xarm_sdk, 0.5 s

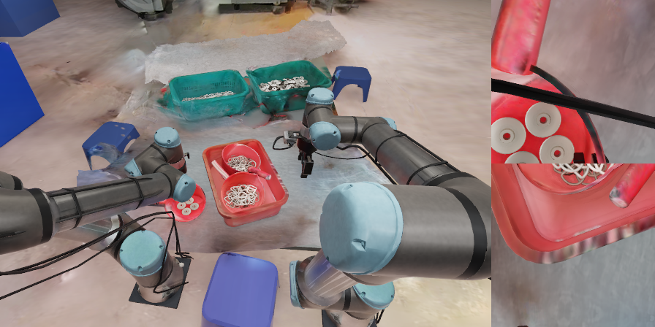R 399 -148 352, 1 0 -100, 100 9 1, 88. L 336 331 243, 16 8 -98, 88 43 18, 8. Camera -264 -16 1024, 70 9 -71, 13 -99 0
right.set_servo_cartesian([399.3, -147.6, 352.4, 179.2, -0.1, 95.1])
right.set_gripper_position(850)
left.set_servo_cartesian([336.5, 330.9, 242.9, 169.8, -0.4, 116.3])
left.set_gripper_position(80)

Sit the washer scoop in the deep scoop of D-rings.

right.set_servo_cartesian([399.3, -147.4, 352.3, 179.2, -0.1, 95.1])
left.set_servo_cartesian([351.5, 319.0, 373.6, 170.2, -0.6, 121.5])
left.set_gripper_position(0)
